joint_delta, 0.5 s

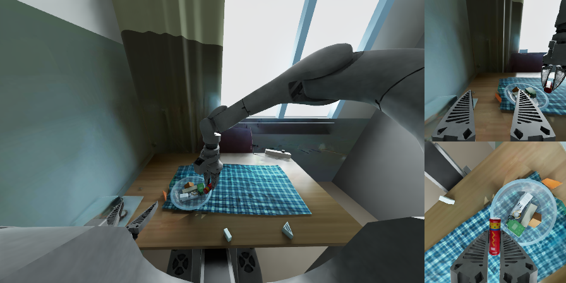R joints 28 -11 -128 -94 34 -17 56, 211 17 93, 0 1 -100, 66 75 1, 29. L joints 165 -6 -14 -148 -11 -8 -13, 58 291 165, 97 0 -24, 0 -100 0, 118. Base. Camera -243 25 586, 89 -3 -45, -3 -100 1

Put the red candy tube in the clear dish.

R409619642598683103424496 B500500500
